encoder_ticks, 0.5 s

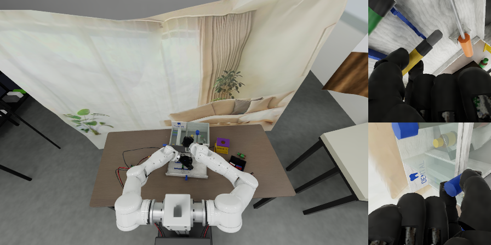R joints -46 -52 31 -104 -89 -18 28, 526 -54 220, 29 -11 -95, -80 -57 -18, 16, tips -18 -139 194, 0 -156 179, -18 -126 102, 0 -129 94, 5 -127 81. L joints 40 -75 -13 -51 118 -35 55, 414 -52 42, -5 -10 -99, -8 -99 10, 12, tips -15 149 187, -5 159 181, -16 121 101, -5 122 92, 9 124 83. Camera -127 -53 1317, 62 3 -78, 1 -100 -3
1519,1455,2398,865,1032,1848,2364,16,-18,-139,194,0,-156,179,-18,-126,102,0,-129,94,5,-127,81,2501,1193,1898,1472,3386,1650,2677,12,-15,149,187,-5,159,181,-16,121,101,-5,122,92,9,124,83

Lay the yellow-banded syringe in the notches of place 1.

1519,1455,2398,865,1032,1848,2364,0,-19,-140,194,0,-156,179,-18,-126,102,0,-129,94,5,-127,81,2477,1326,1911,1431,3404,1669,2787,0,-15,149,187,-5,159,181,-16,121,101,-5,122,92,9,124,83
